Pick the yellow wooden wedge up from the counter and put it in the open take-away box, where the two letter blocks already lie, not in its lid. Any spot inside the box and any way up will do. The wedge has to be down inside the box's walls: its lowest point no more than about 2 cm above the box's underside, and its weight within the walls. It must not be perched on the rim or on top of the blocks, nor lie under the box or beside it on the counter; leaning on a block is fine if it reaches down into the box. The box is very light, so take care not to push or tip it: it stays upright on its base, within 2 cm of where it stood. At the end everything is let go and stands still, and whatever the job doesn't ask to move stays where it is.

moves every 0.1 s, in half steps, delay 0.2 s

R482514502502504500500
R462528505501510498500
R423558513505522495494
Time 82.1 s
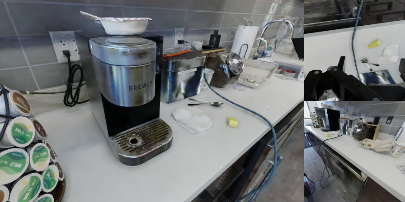C530 R648508343465593514416476451087e709462221

R391582517506532492494
R367602519508544490491
R359614521507552488495
R360618525509560487491
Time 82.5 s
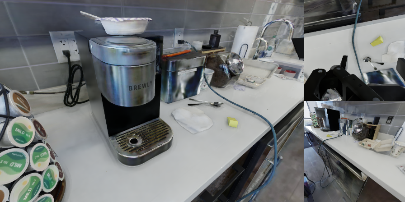C530 R638515345470593520411480459081e705460222

R365620530511564487495
R370622533511566487491
R374624538511566487495
R376624542511564485492
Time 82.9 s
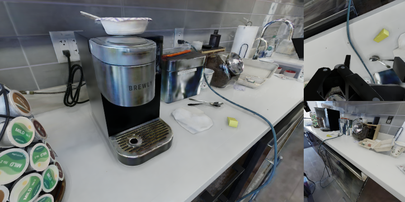C530 R616532347484594531402488485071e691453228

R374622546511562487500
R370626549510556489494
R376626550506550492500
R399592542502536501500
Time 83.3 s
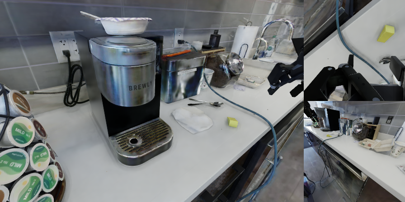C530 R602549349502592540401497513062e672448238

R415584540497528505500
R430582540497524505500
R447578534497518503500
R457576525493512506500
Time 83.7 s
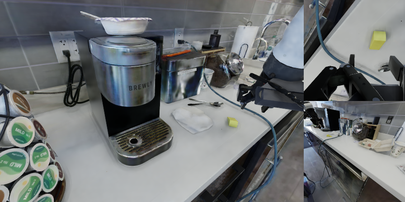C530 R588567354516588544405501533059e661447268

R471552518493508504500
R483526513496506501500
R490504509
R491492506
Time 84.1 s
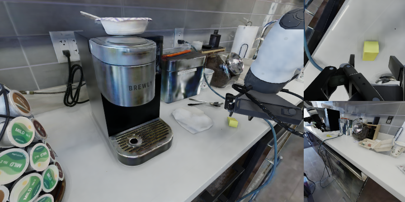C530 R583578357516590540407500537059e663451291

R496490507506502499500
R498490507505502497500
R502492508505502497500
R502492508505502497500
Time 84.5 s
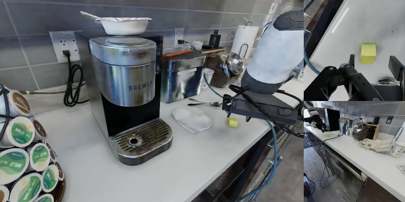C530 R582579357515591539407499538059e663453294

R502492510505502497500
R502492510505502497500
R502492510505502497500
R502492508506502499500
R502492508506504499500
R502494508
R502494508
R502494508
